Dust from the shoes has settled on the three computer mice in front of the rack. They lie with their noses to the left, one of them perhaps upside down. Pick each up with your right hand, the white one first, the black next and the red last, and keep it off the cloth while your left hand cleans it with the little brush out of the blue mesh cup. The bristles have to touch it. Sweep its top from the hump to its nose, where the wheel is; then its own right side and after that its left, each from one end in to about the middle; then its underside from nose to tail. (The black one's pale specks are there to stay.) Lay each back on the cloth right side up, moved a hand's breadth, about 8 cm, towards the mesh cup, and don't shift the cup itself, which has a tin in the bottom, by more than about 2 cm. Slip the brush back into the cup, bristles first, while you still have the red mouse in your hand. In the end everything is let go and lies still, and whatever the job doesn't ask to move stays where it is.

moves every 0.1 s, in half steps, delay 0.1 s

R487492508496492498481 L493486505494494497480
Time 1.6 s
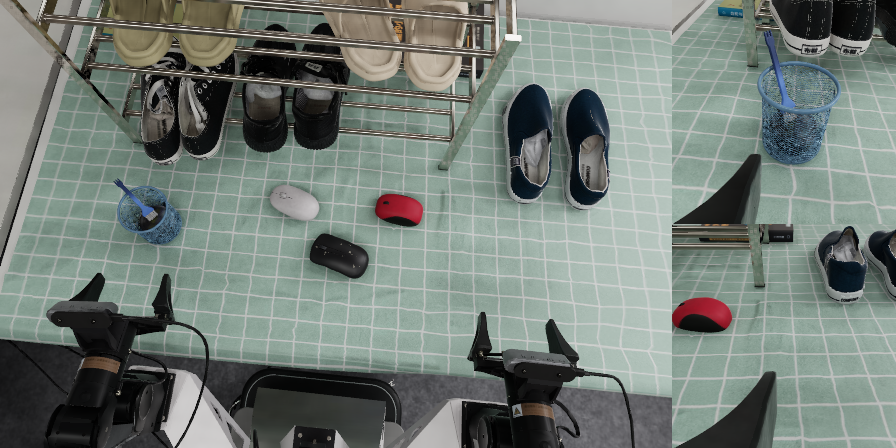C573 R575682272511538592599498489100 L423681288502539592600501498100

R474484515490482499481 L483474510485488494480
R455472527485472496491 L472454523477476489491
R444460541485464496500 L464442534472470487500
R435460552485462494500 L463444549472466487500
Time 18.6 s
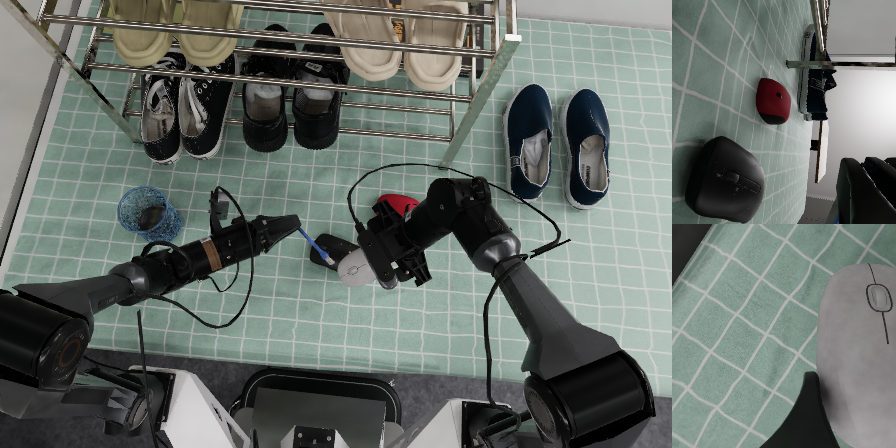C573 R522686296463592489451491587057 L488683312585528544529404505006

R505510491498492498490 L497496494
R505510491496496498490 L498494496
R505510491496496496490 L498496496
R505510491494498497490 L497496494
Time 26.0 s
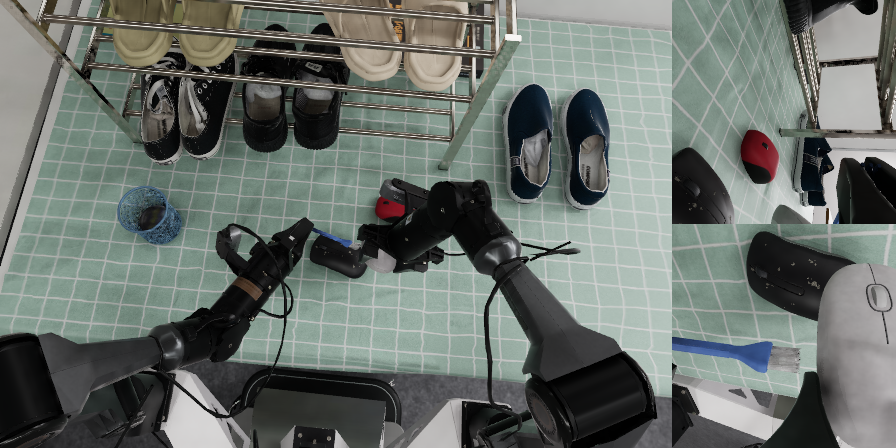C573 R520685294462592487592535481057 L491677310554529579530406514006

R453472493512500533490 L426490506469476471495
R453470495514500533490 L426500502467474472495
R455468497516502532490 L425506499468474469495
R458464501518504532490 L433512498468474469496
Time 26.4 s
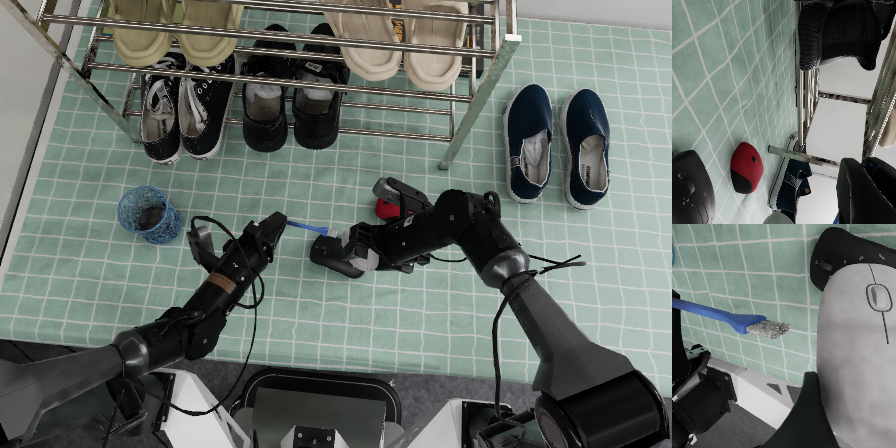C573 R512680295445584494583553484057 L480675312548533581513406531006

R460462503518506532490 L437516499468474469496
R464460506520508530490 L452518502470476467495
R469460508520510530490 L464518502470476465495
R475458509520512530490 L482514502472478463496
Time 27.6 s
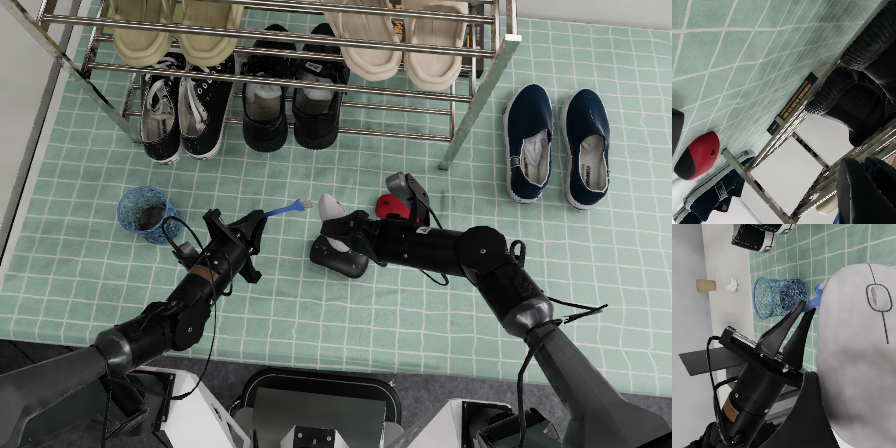C573 R503663300420554528554584491057 L472678314541541581461427557006

R500494500505504506490 L520502500490498485496
R500494500505506506490 L522500499492498485496
R500496498502504504490 L516500500492498487496
L512498499497500492496
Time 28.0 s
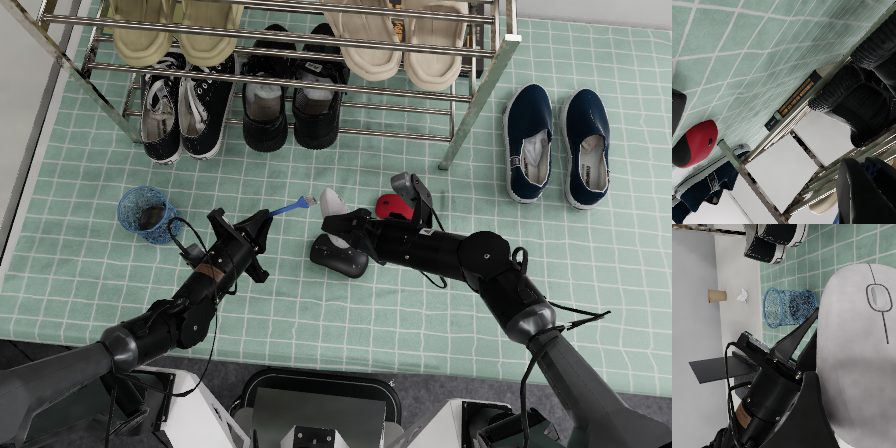C573 R503661301420550533551586492057 L475679314543542580455433559006

R499502494 L506498499
R499504494 L506498499
R497506492 L504498502
R497504494 L504498500
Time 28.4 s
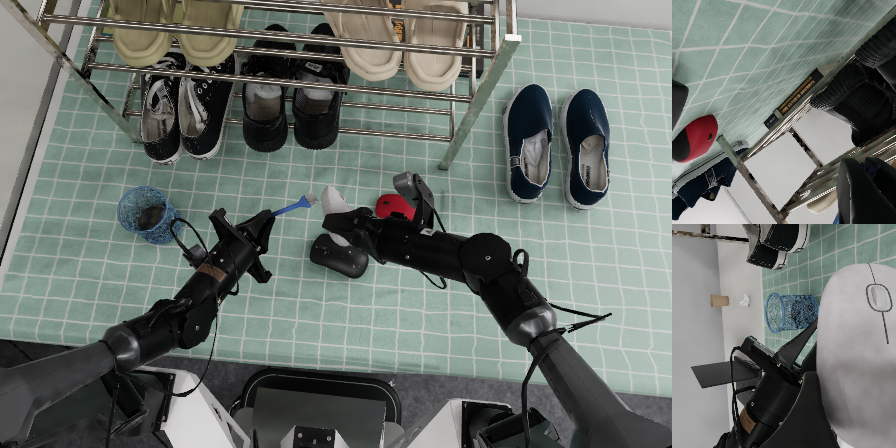C573 R503661302420550534550586492057 L475679314544541580454434559006

R497502494
R498500496
hold
L514494502
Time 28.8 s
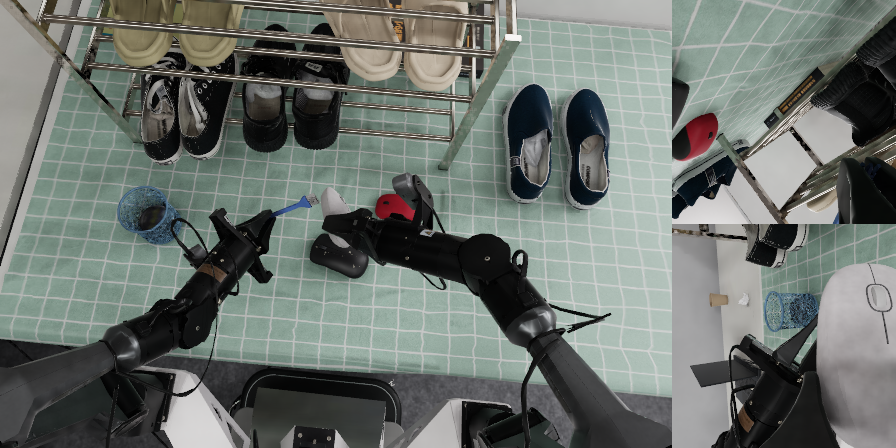C573 R503661301420550534550586492057 L476679314544541580453435559006

L529488503
L530486503
L525488503
L517490490
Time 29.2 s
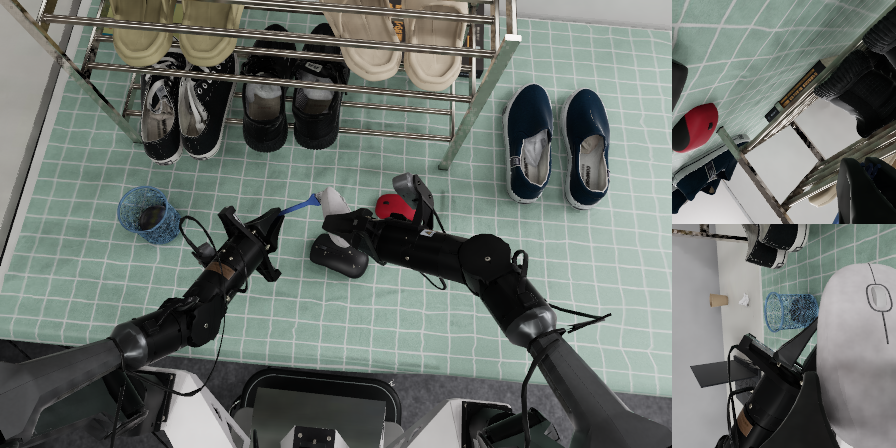C573 R503661302420550534550586492057 L479677315544541580453435559006

R498502496 L513488476
R497502494 L514486462
R497502494 L513480454
R498502496 L512478448
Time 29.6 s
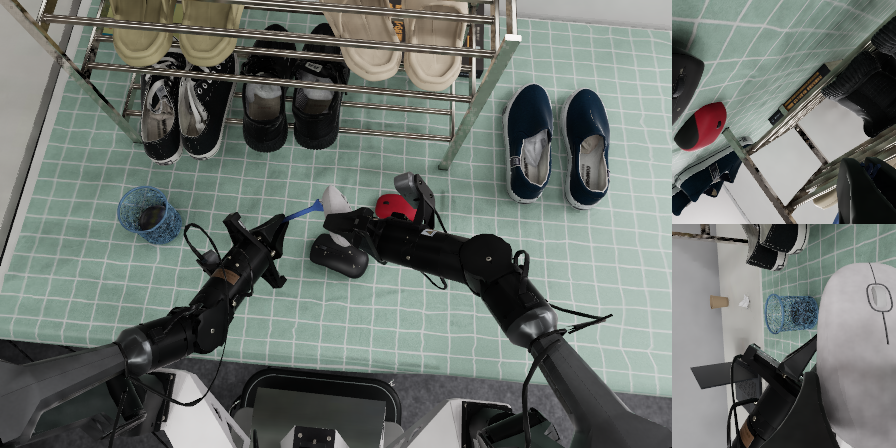C573 R503661302420550535550586492057 L482677310543543580452436560006

R498504496 L510476449
R498504496 L510474449
R498504498 L512474448
R498504500 L514474448
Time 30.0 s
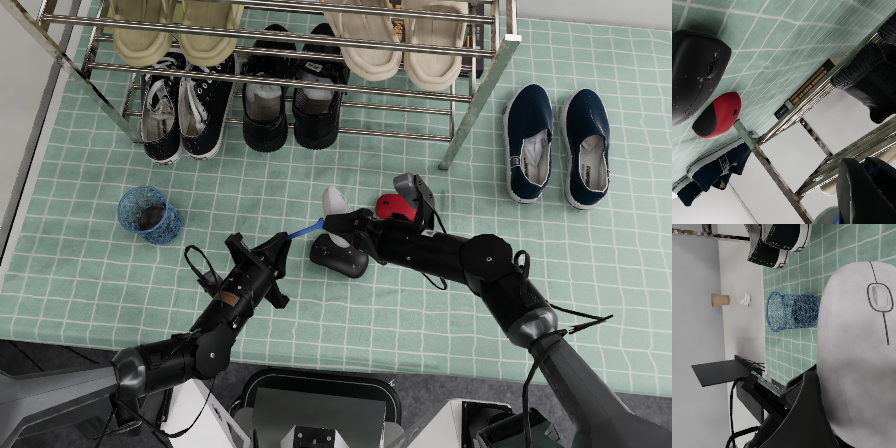C573 R503660301420549534550586493057 L483676302542543580452435559006

R500504500 L514474448
R500504500 L515474456504504498496
R500504502 L514474464504504496496
R500504502 L503482470502504496496
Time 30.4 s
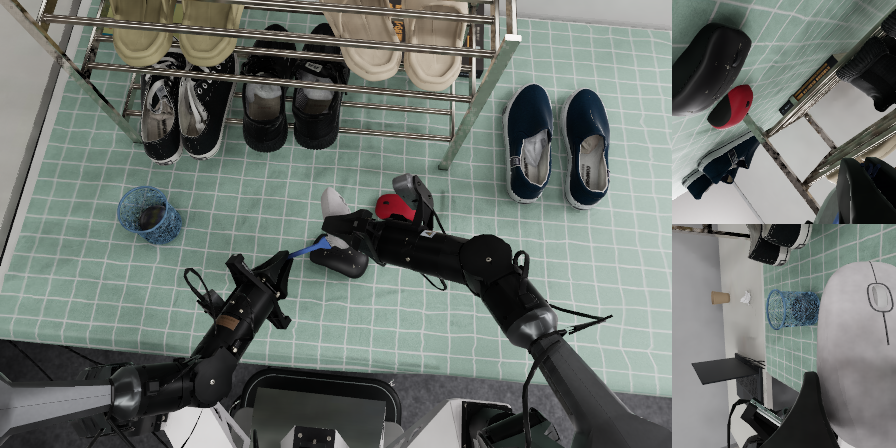C573 R503660301420549533550586493057 L484674295541543581453434559006

R502502504 L493488471502504496496
R502502504 L487494473502506498496
R502502504 L486498482
R502500504 L483504488
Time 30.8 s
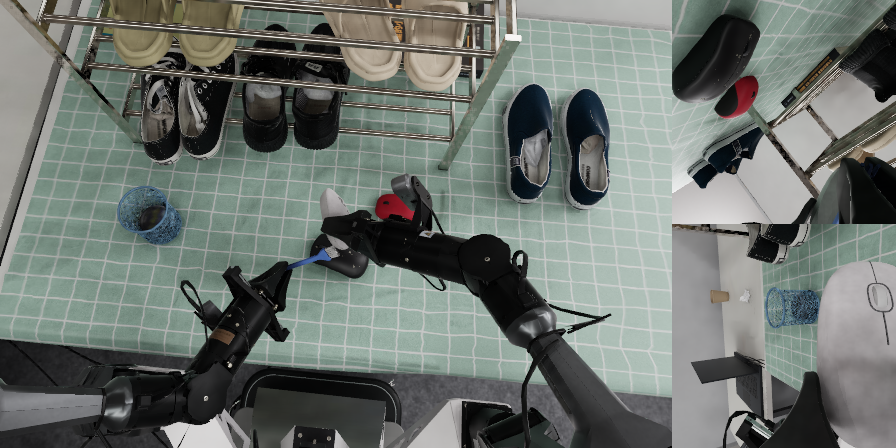C573 R503661300420550532550586492057 L483673290544541580453434559006

R502496504 L479508490
R503494506 L477510491
R502496504 L475512493
R502496504 L475512493
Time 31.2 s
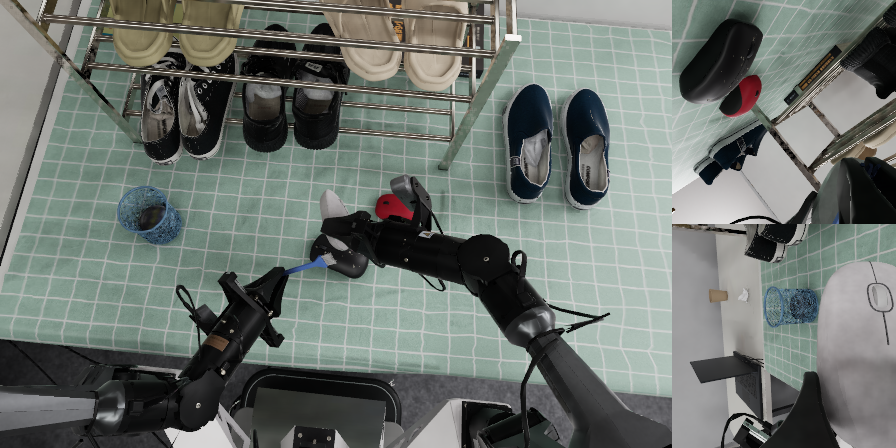C573 R503662300420550532550586492057 L482673289545540580455434559006

R502496504 L475512495
R502496504 L481508496
R502496504 L486506500
R502496502 L488504499
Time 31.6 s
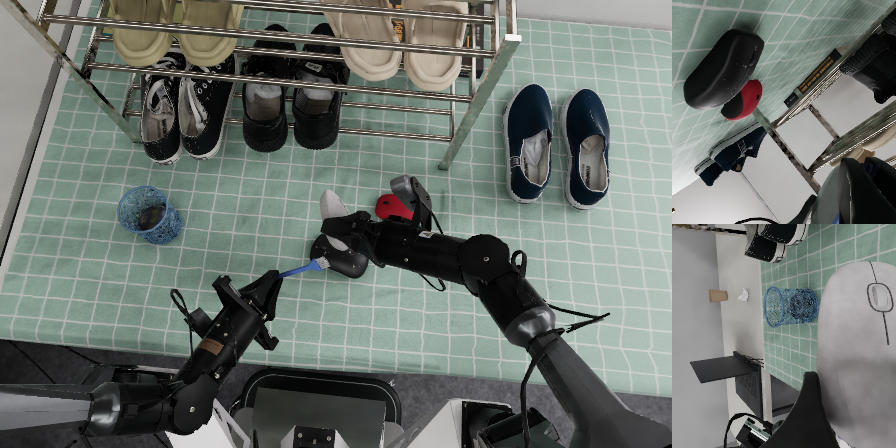C573 R503662300420550532550586492057 L480674288545540580454434559006

R500496502 L488504499
L490504499
L490504501
R502498502 L492504501
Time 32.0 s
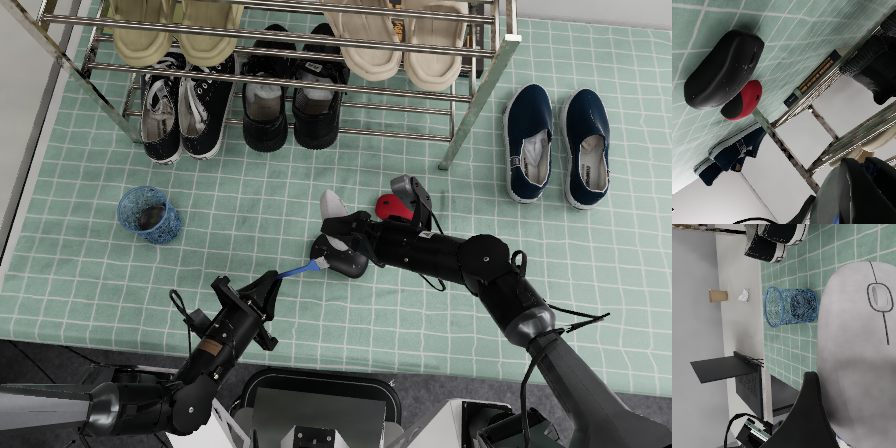C573 R503662300420550532550586492057 L479675288545540580454434559006

R500498502 L494502501
L496502500
hold
hold
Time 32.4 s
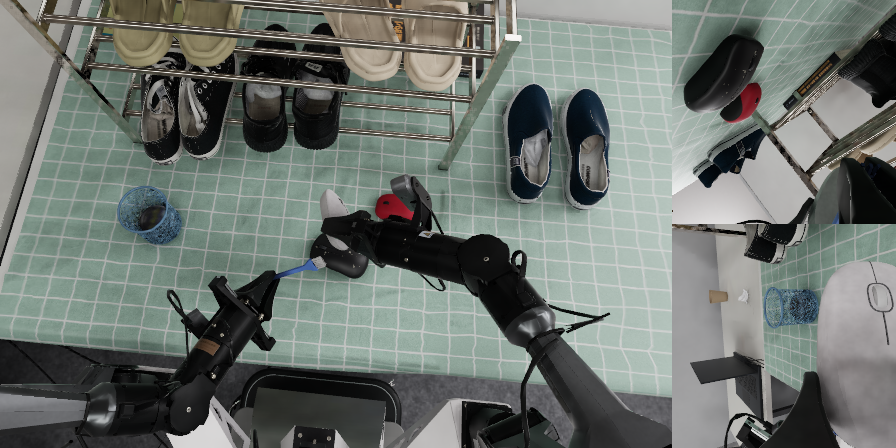C573 R503662301420550533550586492057 L478675288544541580453434559006

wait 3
R491504507507494495490 L503492506506504503496
R483510512511486489490 L505486509513510509496
R472522521518478480490 L510476513524518513496
R463538524519472474490 L514470517528524519496
R459548525521468469490 L516466514531528521496
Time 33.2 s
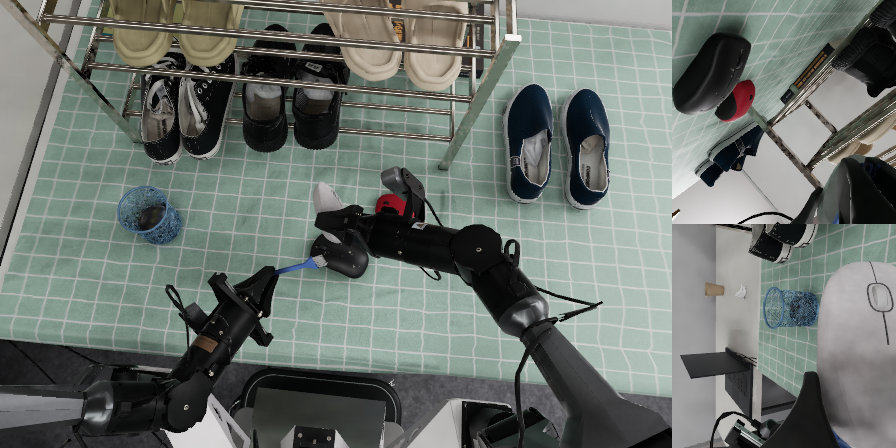C573 R500661303420552531555583502057 L479673290546537581459428556006

R459550525523468469490 L516464512533528522496
R459554525523468469490 L515466508535528524496
R459556527525468471490 L515466506535526524496
R461558529525468471490 L514466500535526524496
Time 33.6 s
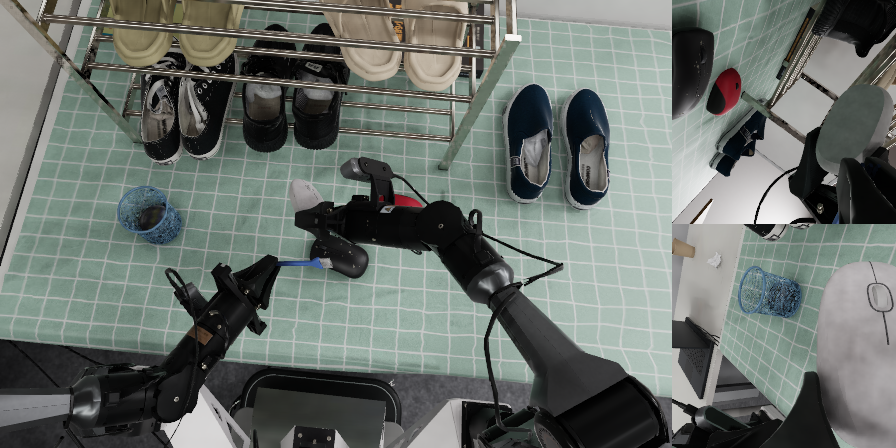C573 R493668308424560524565572524057 L480667292554528580475415547006

R461560529525468471490 L514466498535526522496
R461564531525468471490 L513468494535524522496
R459566531525468471490 L513470490535524524496
R461566529525468471490 L513474490531522523496
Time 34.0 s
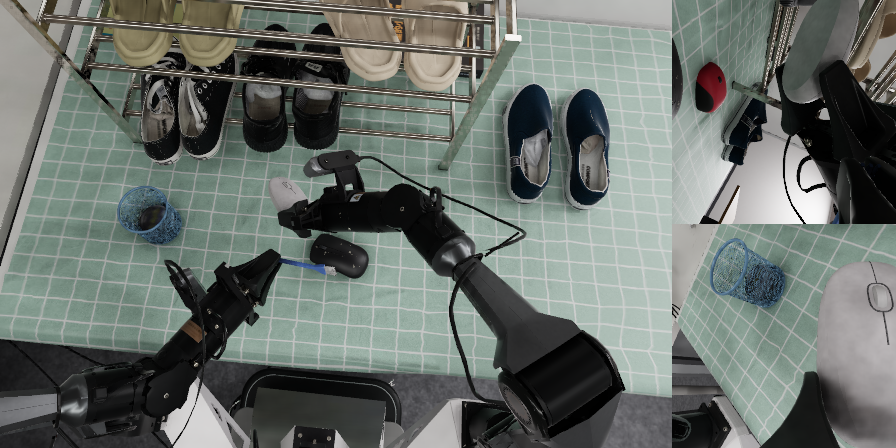C573 R485678313430569519568556548057 L482660292562519576493405530006

R463564526525466473490 L511480491528518519496
R465562526527466475490 L509488493517512512496
R465560526527466475490 L506494495509508507496
R467556524527468475490 L504498498504504504496
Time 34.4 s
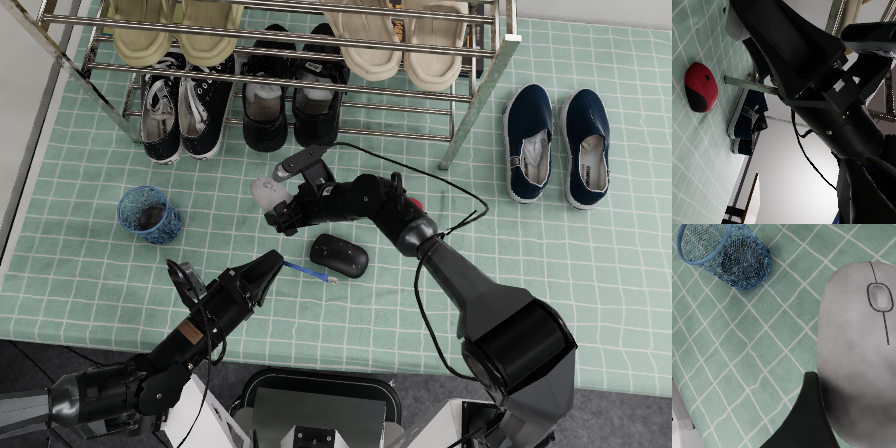C573 R479687318436575517563539567057 L483658291566516574501402520006

R466554522529468474490 L504498498
R468552522530468476490 L504498498
R469552524530468476490 L504498498
R470562524528468479490
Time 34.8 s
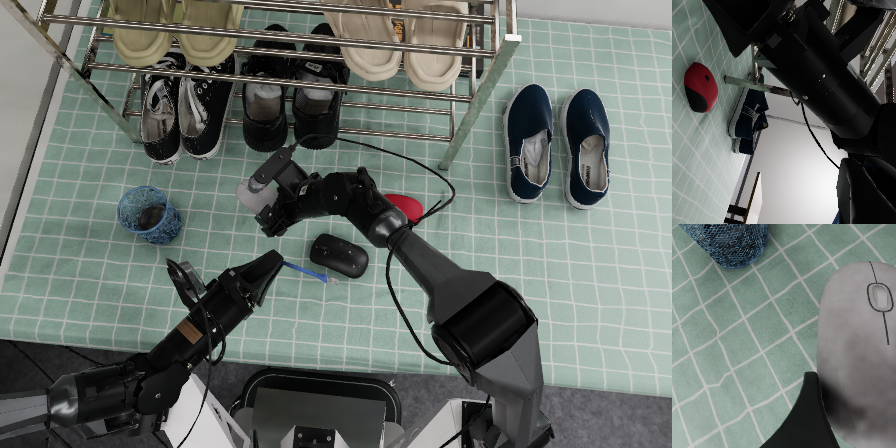C573 R473694321443580517552520583057 L483658291566516574502402519006

R472566521526472481490
R480560516520478486490
R487554510513486490490
R495546507507494493490
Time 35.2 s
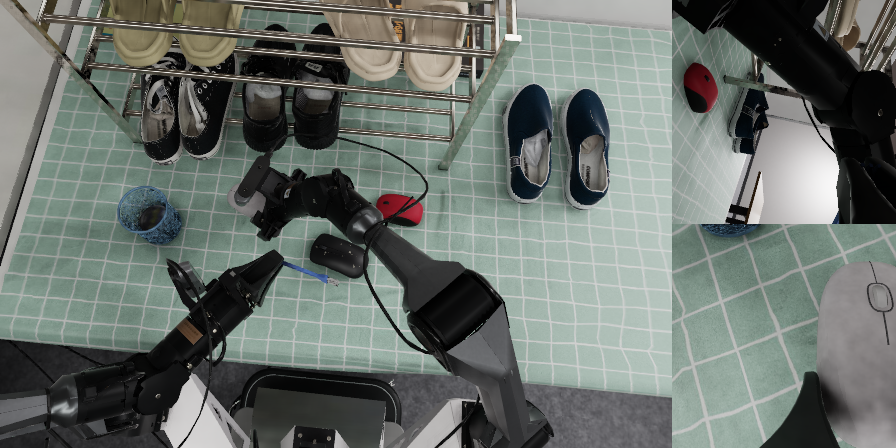C573 R470703324446582519541506591057 L483658291566515573502402518006

R497540506506498495490
R498538504
R500534500
R500532498
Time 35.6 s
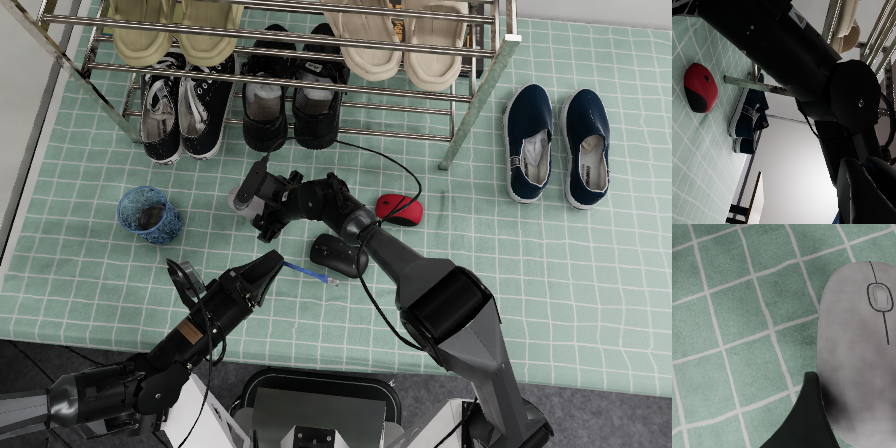C573 R469707325447582520540503592057 L483658291566515573502402518006

R502534496
R502534496
R504536496
R504530496
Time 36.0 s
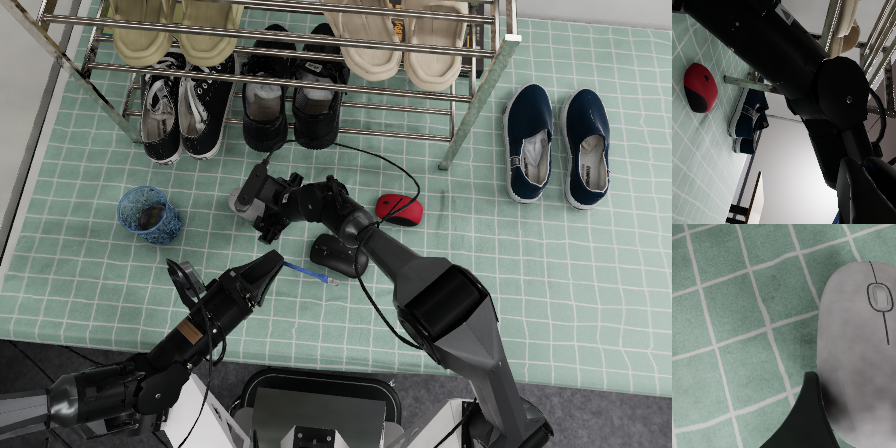C573 R469710325447582521540502592057 L483658291566515573502402518006

R504524496
R504520496
R504516498498500498524
R502514498498500498524
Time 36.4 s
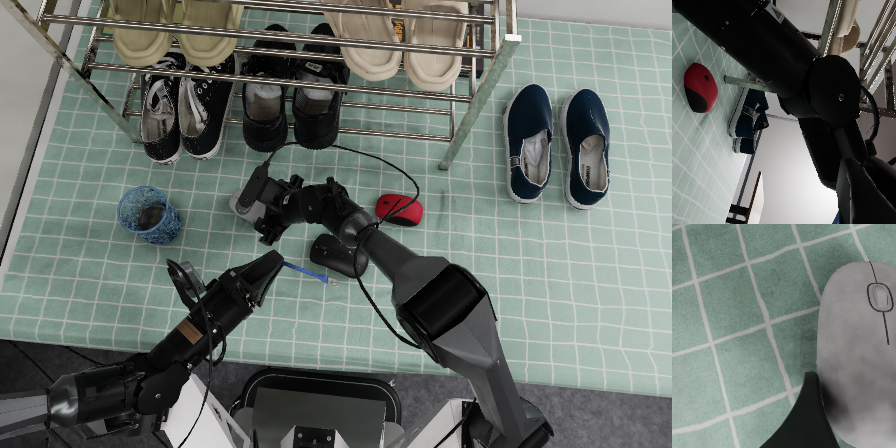C573 R469712325447582521540503592059 L483658291566515573502402518006

R502510498498500498519
R502506498
R500504498
R500504498
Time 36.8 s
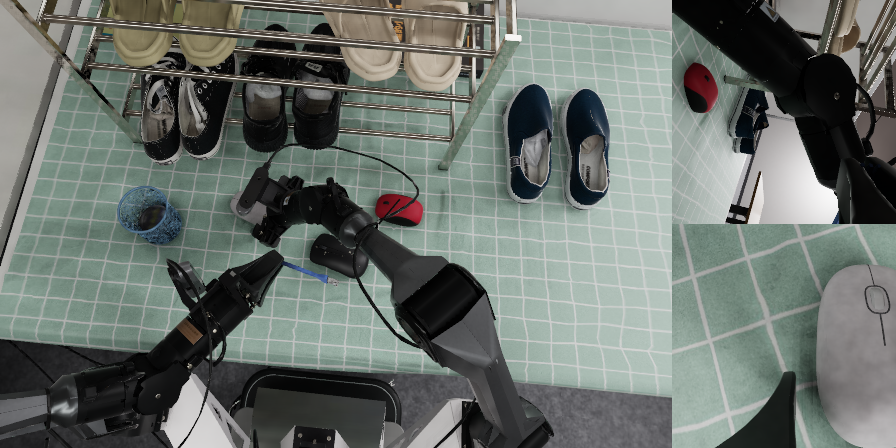C573 R469713325447583520540503592080 L483658291566515573502402518006

hold
hold
hold
hold
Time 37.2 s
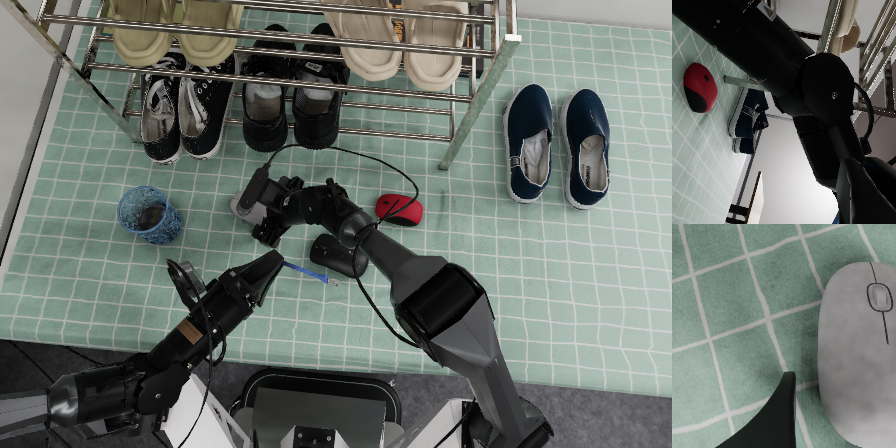C573 R469713324448583520540503592080 L483658291566515573502402518006

hold
R514480496
R525460493
R552434480500498500505
R573414471500498500505
R587434466498498498500
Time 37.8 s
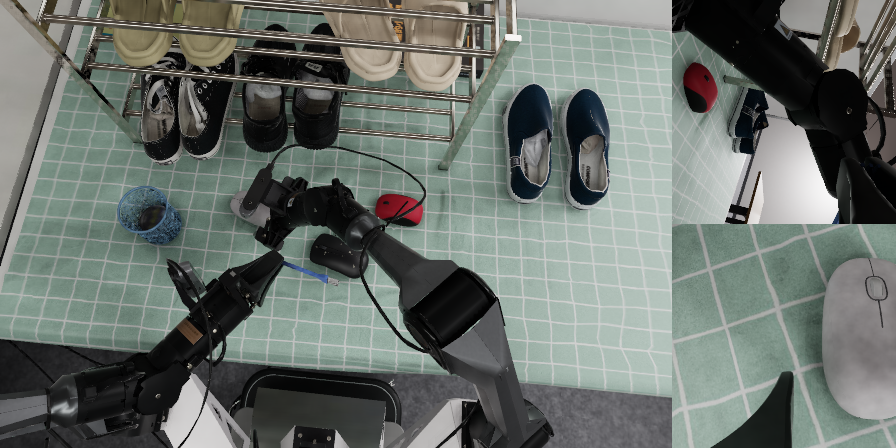C573 R473707322448583519539503592083 L483658291566515573502402518006

R588462462496498496500
R584486458494496497500
R581494454494496499500
R579492455
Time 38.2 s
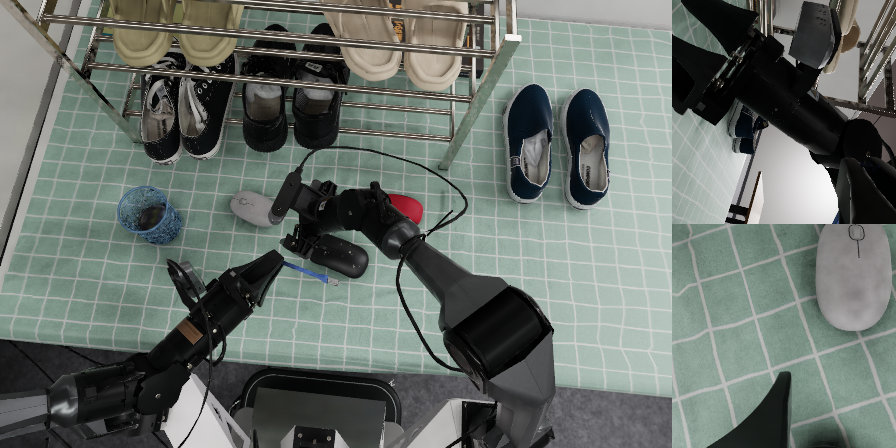C573 R488701315450585517538504592084 L483658291566515573502402518006

R578490457
R578486459
R578484461502500504500
R578482461504502504500
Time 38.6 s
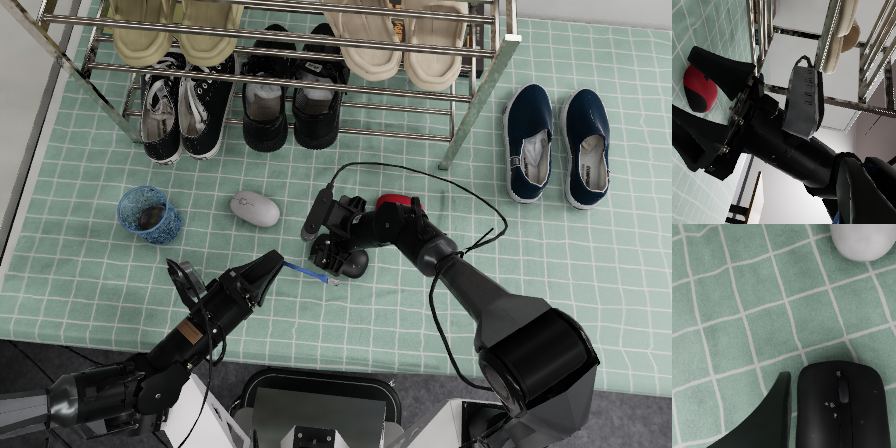C573 R499700308449585515537506593084 L483658291566515573502402518006

R574484463506502503500
R567486466506504503500
R557488473506506503500
R548490480506506503500
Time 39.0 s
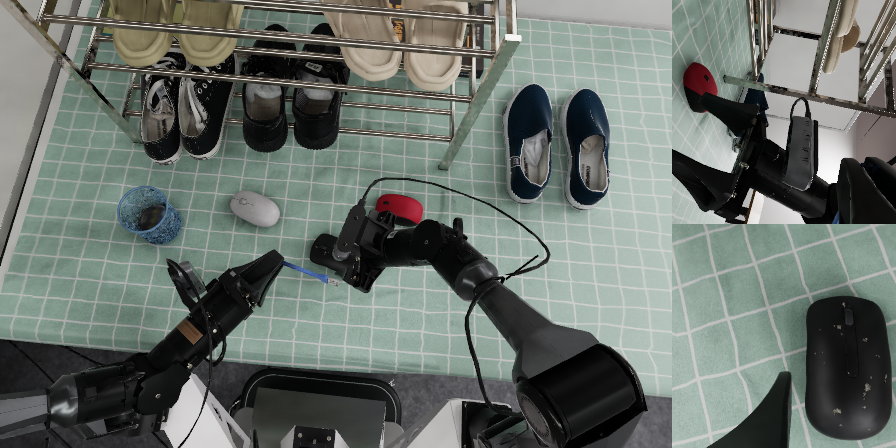C573 R511698301448584517537504593084 L483658291566515573502402518006

R541492485506506503500
R533494488504504504500
R527494489504504504500
R523496491
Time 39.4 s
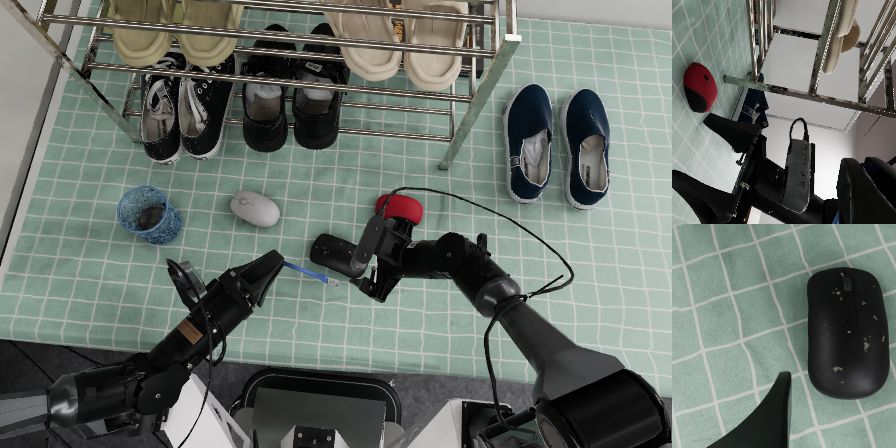C573 R517697298448583520539502592084 L483658291566515573502402518006

R521496492
R519496492502504502500
R519496492
R517496492
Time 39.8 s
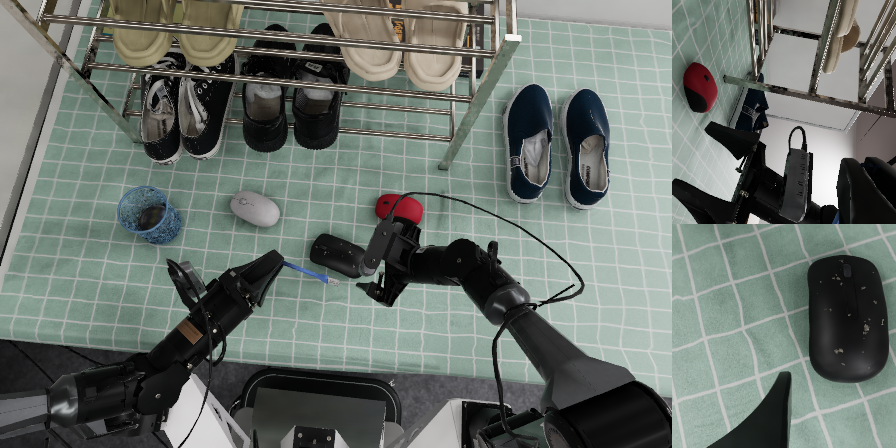C573 R520697296448583521539502592084 L483658291566515573502402518006

R512496497
R508496499
R506496499
R506496499
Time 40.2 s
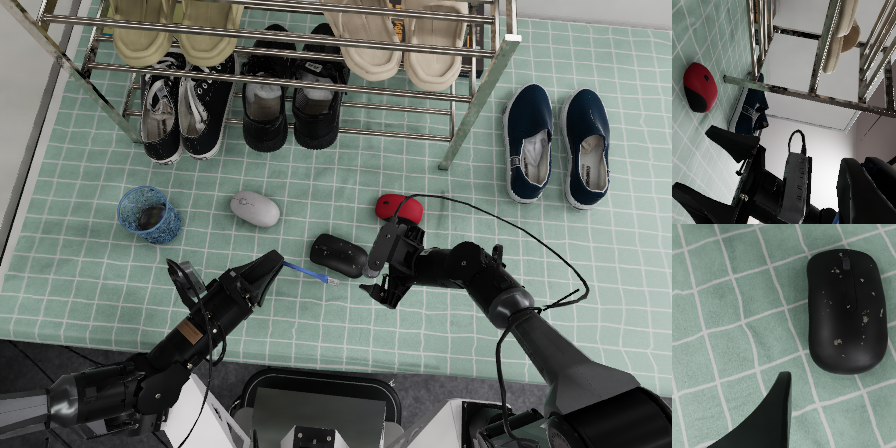C573 R521697296448583521540501592084 L483658291566515573502402518006

R506496499
R504496500
hold
hold
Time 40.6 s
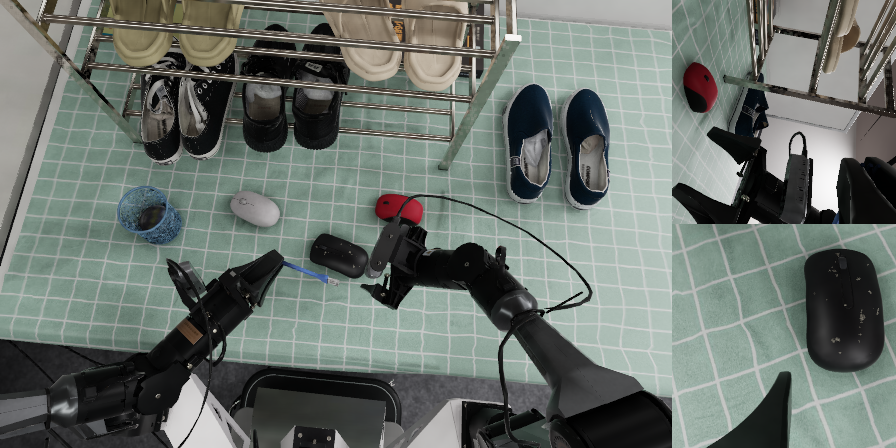C573 R521697296447582522541501591084 L483658291566515573502402518006

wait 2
R489516505502502500500
R479532510
R470550518
R466558516
